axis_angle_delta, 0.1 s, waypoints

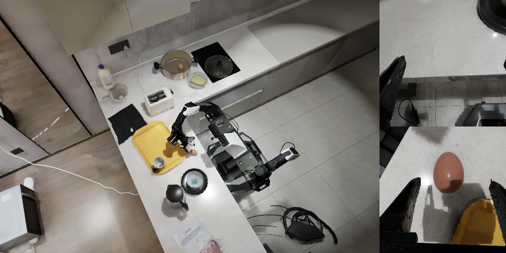R 318 -90 68, -29 58 -77, 88 47 2, 72. L 159 332 139, 91 0 -41, -1 -100 -2, 100. Camera 670 590 1865, -21 -42 -88, -89 45 0

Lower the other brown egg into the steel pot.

right position: -1.4 1.6 -4.2; rotation: -0.16 0.34 0.93 2.5; gripper: 6.8
left position: 0.0 0.0 0.0; rotation: 0.08 0.29 -0.96 0.3; gripper: 10.1
